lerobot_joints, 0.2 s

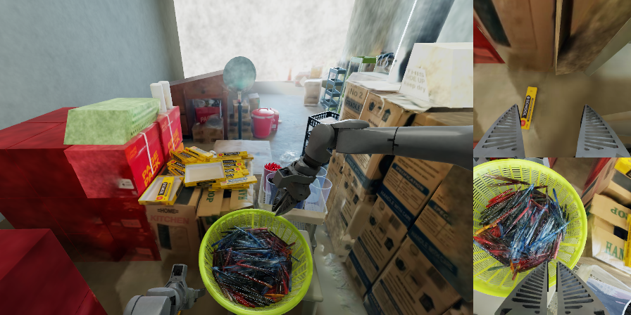R joints 38 -51 -102 -94 18 -14 60, 555 -116 131, 7 33 -94, 92 35 19, 15. L joints 68 0 0 -102 1 54 0, 428 231 -183, 50 0 -86, 0 -100 0, 119. Base. Camera 38 26 670, 86 1 -51, 0 -100 -1
{"right_j1.pos": 37.7, "right_j2.pos": -51.0, "right_j3.pos": -101.9, "right_j4.pos": -93.6, "right_j5.pos": 18.3, "right_j6.pos": -13.7, "right_j7.pos": 59.6, "right_grip.pos": 12, "left_j1.pos": 67.8, "left_j2.pos": -0.2, "left_j3.pos": -0.2, "left_j4.pos": -101.7, "left_j5.pos": 0.6, "left_j6.pos": 53.7, "left_j7.pos": -0.3, "left_grip.pos": 99, "forward.pos": 0.0, "left.pos": 0.0, "turn_left.pos": 0.0}

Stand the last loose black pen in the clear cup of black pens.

{"right_j1.pos": 33.0, "right_j2.pos": -54.0, "right_j3.pos": -100.3, "right_j4.pos": -92.4, "right_j5.pos": 26.7, "right_j6.pos": -15.0, "right_j7.pos": 56.7, "right_grip.pos": 11, "left_j1.pos": 67.8, "left_j2.pos": -0.2, "left_j3.pos": -0.2, "left_j4.pos": -101.7, "left_j5.pos": 0.6, "left_j6.pos": 53.7, "left_j7.pos": -0.3, "left_grip.pos": 99, "forward.pos": 0.0, "left.pos": 0.0, "turn_left.pos": 0.0}
